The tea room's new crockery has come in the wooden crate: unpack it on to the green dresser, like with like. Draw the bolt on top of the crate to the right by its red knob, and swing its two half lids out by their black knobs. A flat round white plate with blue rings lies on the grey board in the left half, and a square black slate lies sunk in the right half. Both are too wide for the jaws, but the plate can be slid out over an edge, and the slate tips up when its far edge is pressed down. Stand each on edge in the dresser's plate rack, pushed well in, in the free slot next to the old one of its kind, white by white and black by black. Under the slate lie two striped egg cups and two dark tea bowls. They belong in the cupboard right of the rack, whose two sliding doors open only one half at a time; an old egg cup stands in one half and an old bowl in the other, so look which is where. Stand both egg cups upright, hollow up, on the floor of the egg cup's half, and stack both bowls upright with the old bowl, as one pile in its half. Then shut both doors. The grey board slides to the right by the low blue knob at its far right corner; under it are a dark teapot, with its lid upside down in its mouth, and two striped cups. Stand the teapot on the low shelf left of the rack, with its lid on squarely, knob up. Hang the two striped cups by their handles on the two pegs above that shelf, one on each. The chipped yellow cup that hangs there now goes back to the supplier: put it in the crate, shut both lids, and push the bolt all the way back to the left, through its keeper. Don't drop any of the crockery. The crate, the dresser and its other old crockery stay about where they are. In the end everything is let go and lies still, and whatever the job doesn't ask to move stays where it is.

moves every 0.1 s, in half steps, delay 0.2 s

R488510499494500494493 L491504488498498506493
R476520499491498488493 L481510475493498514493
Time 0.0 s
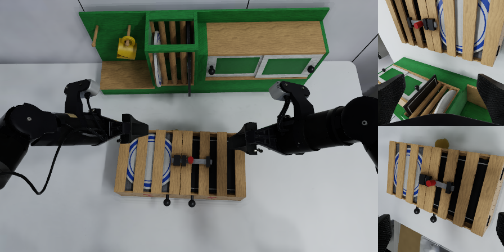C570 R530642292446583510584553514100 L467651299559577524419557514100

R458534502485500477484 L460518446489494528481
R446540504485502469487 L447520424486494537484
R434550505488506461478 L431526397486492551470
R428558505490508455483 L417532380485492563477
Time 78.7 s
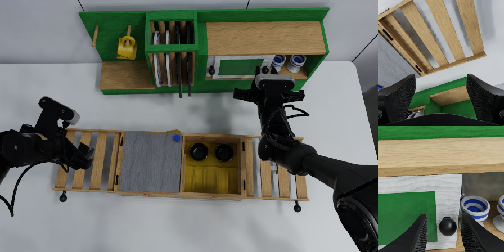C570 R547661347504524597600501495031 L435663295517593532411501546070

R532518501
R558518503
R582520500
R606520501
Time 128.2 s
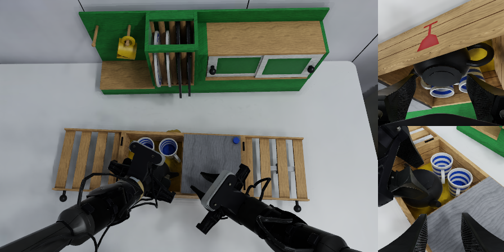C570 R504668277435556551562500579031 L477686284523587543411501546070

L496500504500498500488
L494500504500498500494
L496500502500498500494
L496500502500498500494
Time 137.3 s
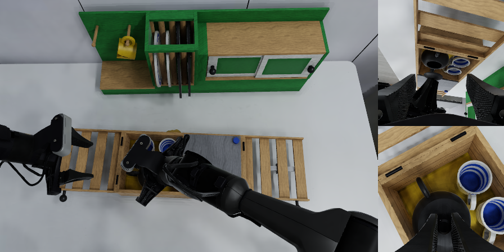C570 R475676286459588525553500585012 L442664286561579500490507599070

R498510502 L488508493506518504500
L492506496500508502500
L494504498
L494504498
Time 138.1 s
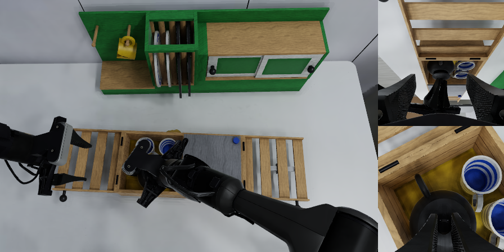C570 R474680286458587525552500585012 L440666285558582497503501600070

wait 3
R500506500
R498512500500498500490
R498516500
R500520500
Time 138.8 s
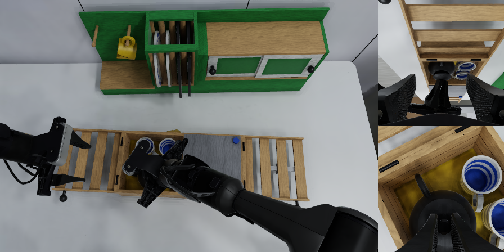C570 R474680286458587526552500586012 L440666285558582497504501600070

R500518498
R500512498
R500506498498502500517
R500506498498502500517
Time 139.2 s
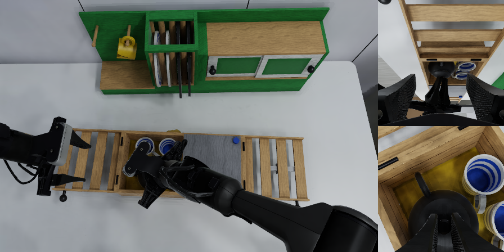C570 R474682285458587525550499586012 L440666285558582497504501600070

R500506498498502500513
R500506500
R500504500
R500502500
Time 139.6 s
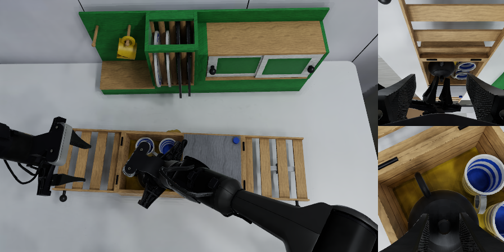C570 R474682285458587525550499586028 L440666285558582497504501600070

hold
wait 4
R502488500 L514506501500500498493
R504476500 L528512499500500498493
R522462495504502504500 L564530499500498498474
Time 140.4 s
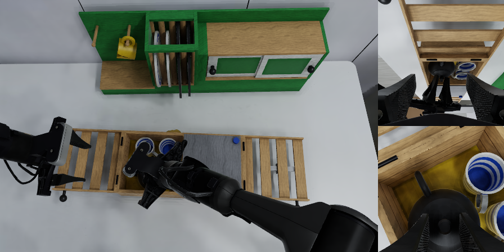C570 R474683285458587525551500586028 L440666285558582497504501600067

R536444492507502512500 L600546499500496498477
R577442482519508531500 L614564499500494498474
R609448475530512545500 L612572499498492498484
R620456469536516552500 L580564502498492500492
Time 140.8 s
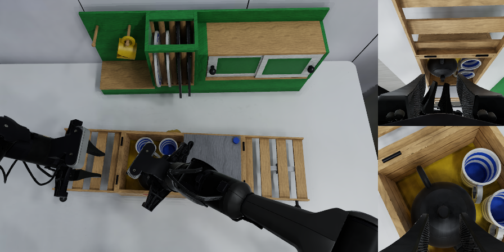C570 R480677283454585528553501585028 L452672284558581496506501600034

R613454471540516552500 L554554502500492500500
R583456482534512540500 L526532501500494500500
R556460491527510529500 L512518499
R526470499517504517500 L506508498
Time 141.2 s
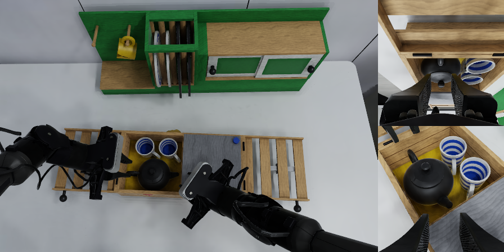C570 R500672277439565545560501580028 L462681285558581497503501600027

R510480502510502508500 L506506496
R502486502506500504500 L506506496
R502490500 L504506496
R502490500 L504504496
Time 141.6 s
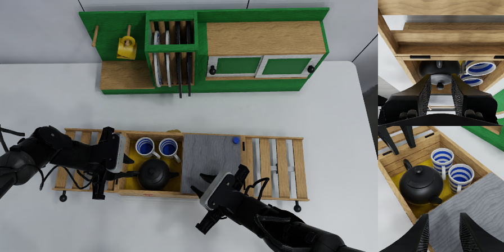C570 R503669277436558550562501579028 L463681285559581497503501600027

R502492500
R502494500
R500496500
hold
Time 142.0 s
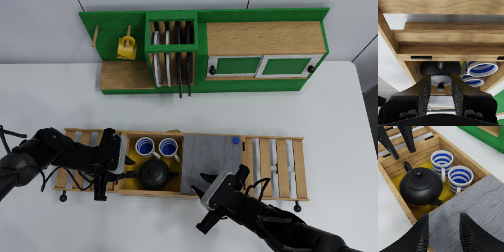C570 R504668277435557551562500579028 L463682284558581497502501600027

hold
hold
hold
L500506500
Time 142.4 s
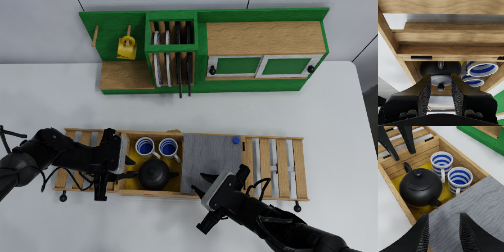C570 R504668277435557551562500579028 L463682284558581497502501600027

L502514500
L506528500
L508540500498502500500
L508538500
L506530498
L502516500
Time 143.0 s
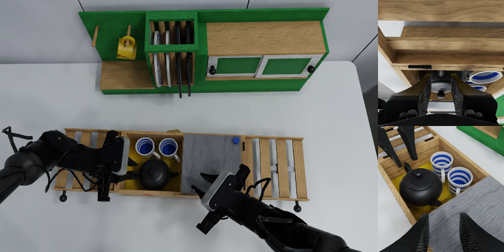C570 R504668277435557551562500579028 L464687284558581496503503600027

L502508500
L500502500500502500473
L500502500500502500473
L500502500500502500487
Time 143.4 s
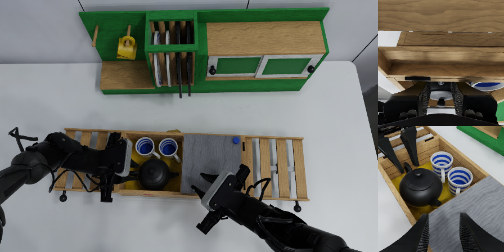C570 R504668277435557551562500579028 L465689284558581496503502600013

L500502500500502500493
L500502500500502500493
L500502500500502500493
L500494500
L500486500
L500474500
L500462500
L500440500
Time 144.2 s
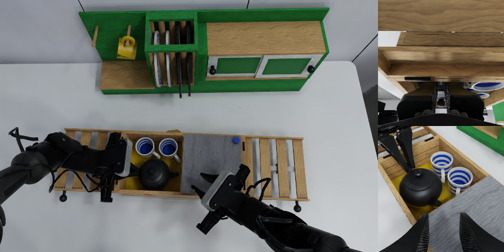C570 R504668277435557551562500579028 L465689284558581496503503600008

L502420500
L504408500
L504404498
L495406512502490498493
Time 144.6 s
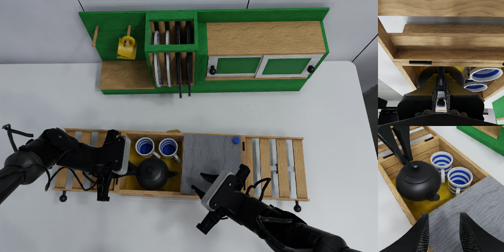C570 R504668277435557551562500579028 L464681284558582495504503600008

L489408524502478498493
L478434547502456500493
L469456567502440500493
L460474580504428500493
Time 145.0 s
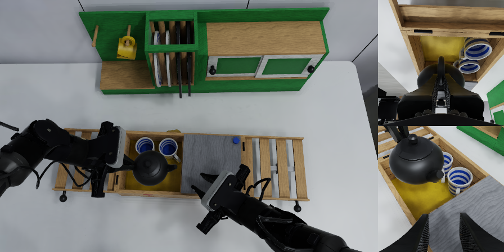C570 R504668277435557551562500579028 L464670286558582500496504600008

L456478590506424498493
L456476592508420498493
L456476590508420496493
L456476590506420496493
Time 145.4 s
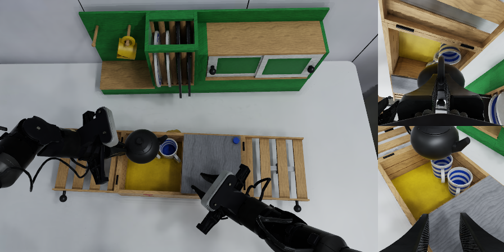C570 R504668277435557551562500579028 L458670297552583520460503592008

L454476588506420496493
L456478594508422496493
L459482598510426498493
L477490603510444500493
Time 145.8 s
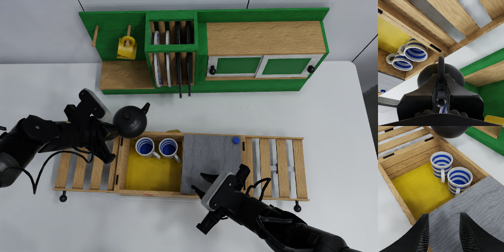C570 R504668277435557551562500579028 L452670309540583539426504567008

L491496604510460500493
L507500602510476498493
L514500597510486498493
L518498593512492499493
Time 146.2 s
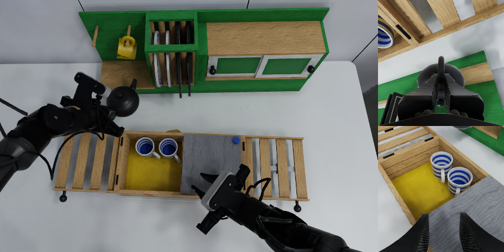C570 R504668277435557551562500579028 L450675323528584547412503547008

L518496587512494499493
L513488571512496499493
L510482554510496500493
L504480534508496500493
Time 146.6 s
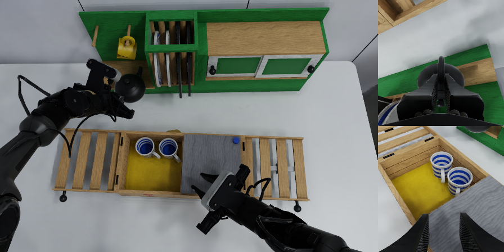C570 R504668277435557551562500579028 L453679334527583548411503546008

L501478522508498500493
L499478514506498498493
L499478512506498498493
L499478512506496498493
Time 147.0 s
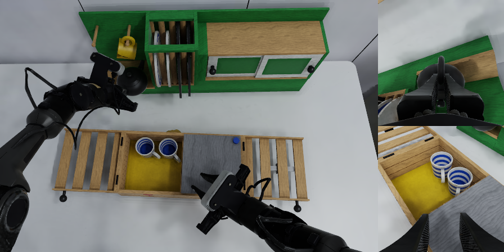C570 R504668277435557551562500579028 L454679337527583549411502545008

L499478512506496498493
L499480512506498498493
L499480512506498498493
L498484508
L498488506
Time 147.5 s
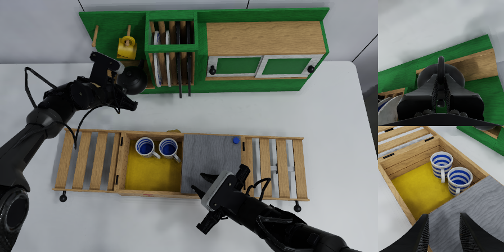C570 R504668277435557551562500579028 L454679338527582550411502545008

L498490504
L498490504
L498490504
L498492504
L498494504
L498496502
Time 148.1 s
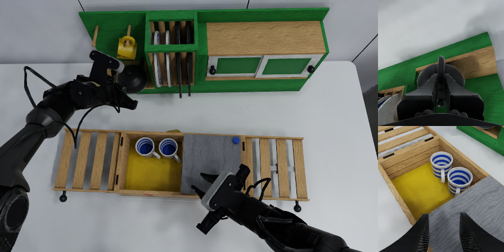C570 R504668277435557551562500579028 L454678338527582551411502545008

hold
hold
hold
hold
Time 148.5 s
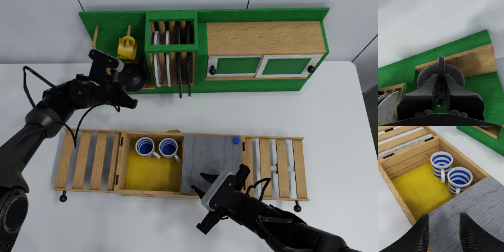C570 R504668277435557551562500579028 L454677338527581551410502544008

hold
L502504508498500504493
L505506518498500508493
L507512526496500510493
L511526525491502514493
L512538511489504512493
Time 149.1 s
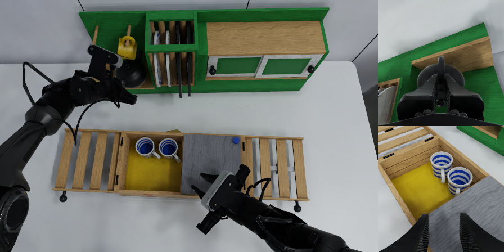C570 R504668277435557551562500579028 L454675343524581554410498543008

L508540500490502508493
L506532500494502504493
L504524500
L504518500496500502519
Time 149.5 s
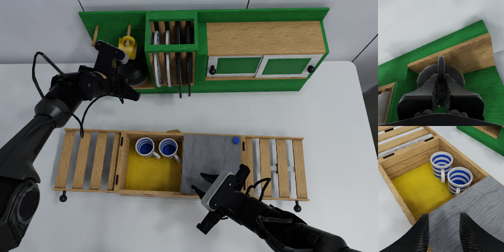C570 R504668277435556551562500579028 L455678344522583551410496544008

L504516500496500502519
L504518498496500502513
L502524492494502504500
L502524490494502502500
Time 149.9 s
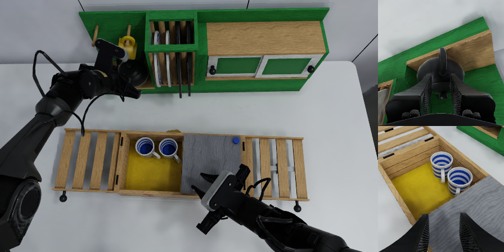C570 R504668277435557551562500579028 L455677345522583552410496543025

L500518492
L500512492
L500512492
L500512492
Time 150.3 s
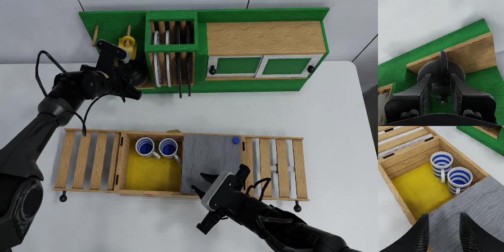C570 R504668277435556551562500579028 L455678345521583551410496544025

L500510494
L500510494
L500504496
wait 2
L496494490
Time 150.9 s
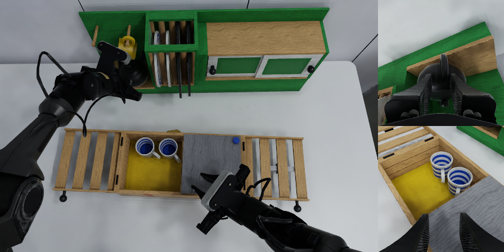C570 R504668277435556551562500579028 L455680345521584550410496544025

L493488482
L489470477514498505505
L485444479532498507505
L490422500560498509512
L497414514580498510510
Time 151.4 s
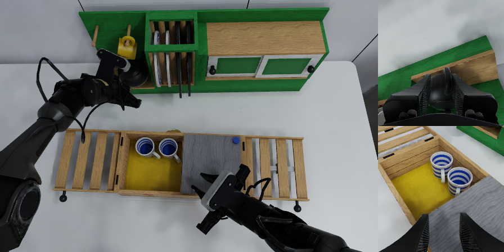C570 R504668277435556551562500579028 L454681338520584550410495544029

L503414522592502504515
L505412522594504498511
L511408519595510486515
L513404515593514480510
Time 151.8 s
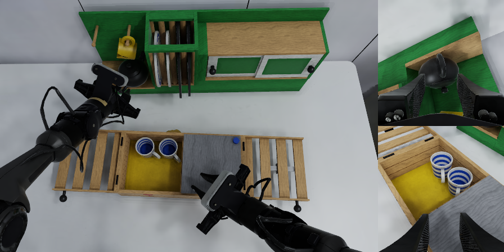C570 R504668277435556551562500579028 L453675339516559579411474537048

L517410529579516476510
L518420543567516477506
L516438547543510482500
L514446547527506489500
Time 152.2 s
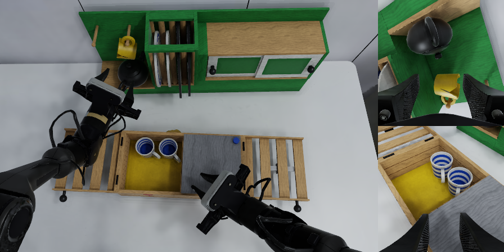C570 R504668277435556551562500579028 L456665343526519595411468531063

L509456532514502495500
L503464520510502496500
L499474512506502496500
L500478510506502496500
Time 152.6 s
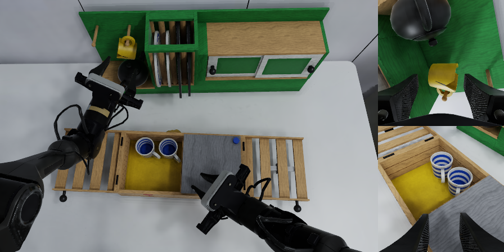C570 R504668277435556551562500579028 L457661347528510595410468530063

L500478510506502496500
L502478510506502498500
L500480508
L498486506
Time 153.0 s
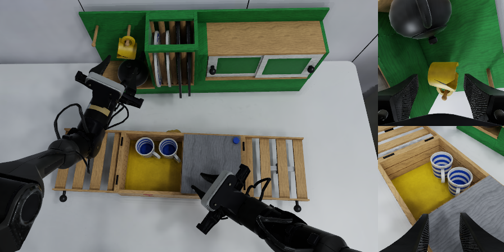C570 R504668277435556551562500579028 L458660348529508595410468530063

L498492502
L498494500
L500496500
hold
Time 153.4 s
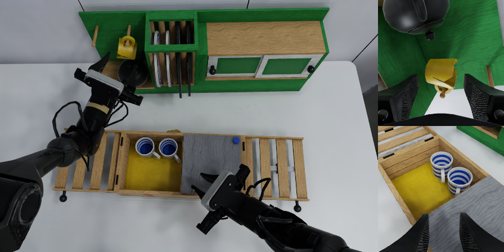C570 R504668277435556551562500579028 L458659349530507595410468530063

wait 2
L503496514
L509496526
L516500549
L521510561
L521516557
L520518547
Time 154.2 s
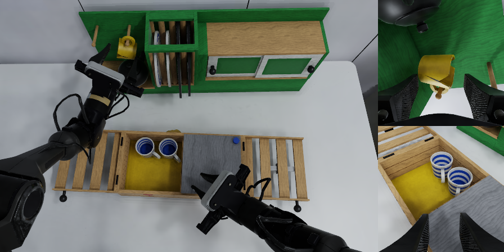C570 R504668277435556551562500579028 L459656356529505596410468529063

L517518525
L514518511
L512516501496502500473
L512514499498502500473
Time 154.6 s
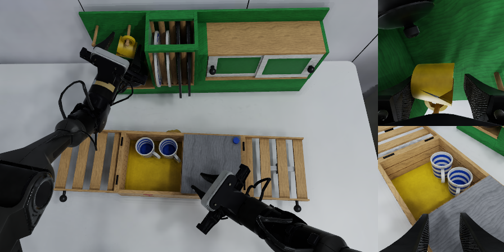C570 R504668277435556551562500579028 L460657362529506596410468529063

L512514499498502500485
L510512498498502500492
L508510498498500500492
L506510498498500500492
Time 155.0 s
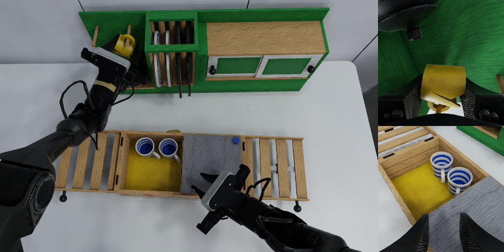C570 R504668277435556551562500579028 L460657362529506596410468529045

L506502498
L506494498
L507492486
L505492476
L506492456
L505492442
L504498410496500500490
L505506384490500500490
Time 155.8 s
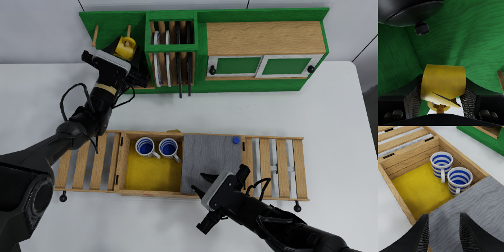C570 R504668277435556551562500579028 L461656357529506596409470529045

L512518366462500494490
L510510366441498487490
L512514370419494482490
L512528372407488482490
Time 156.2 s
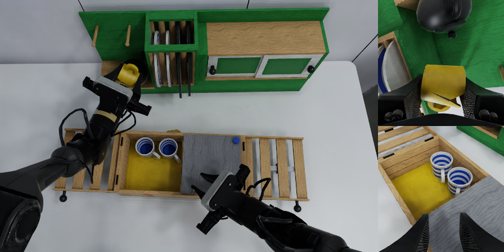C570 R504668277435556551562500579028 L464660337531524592410476536044

L512540366401484485490
L512544362398480489490
L512542360398476495490
L512534366400472501490
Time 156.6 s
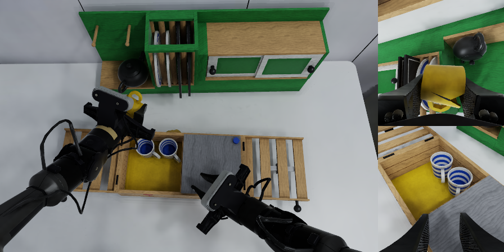C570 R504668277435556551562500579028 L468666315529567569407504535044

L510526370403472514490
L508524372403474522490
L507540382411476528490
L505558388416478532490
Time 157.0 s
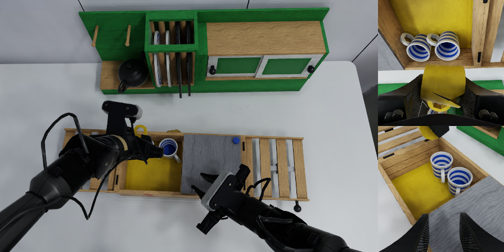C570 R504668277435556551562500579028 L471670294517595527402512516044

L502572420441484525490
L500578450463490516490
L499580480484494505490
L500578492494496502490
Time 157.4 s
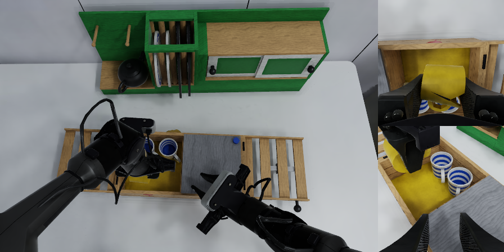C570 R504668277435556551562500579028 L472681280500600491400500505044

L500574496
L498568496
L498552496
L498538496
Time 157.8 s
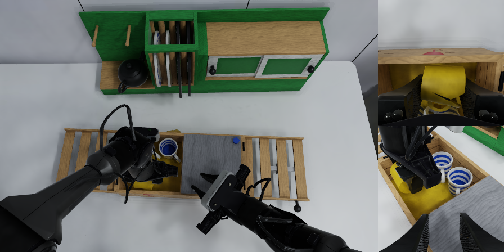C570 R504668277435556551562500579028 L472693280499599489400499504044

L498522494
L496510494
L496506494498498498519
L496506492498498498519
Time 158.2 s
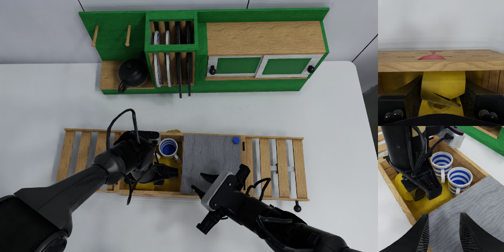C570 R504668277435556551562500579028 L472697280499599490400499504044

L496506492498498498512
L494504492
L494502496
L496500498
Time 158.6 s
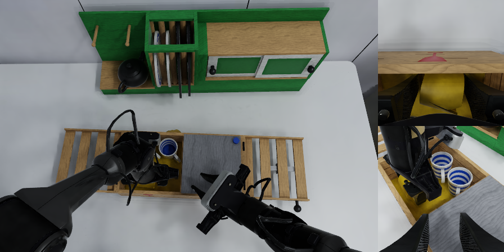C570 R504668277435556551562500579028 L472698279500599489400500503061

hold
hold
hold
hold
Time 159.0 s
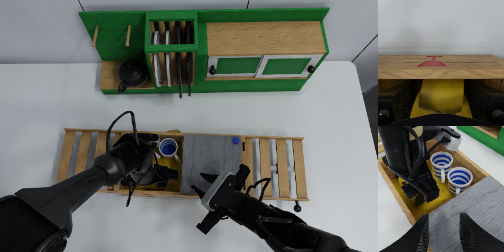C570 R504668277435556551562500579028 L472698279500599489400500503061

hold
L498488502
L498476502
L498456502
L498438500
L496426510506500502496
L493422522516500503500
L481434563544500504477
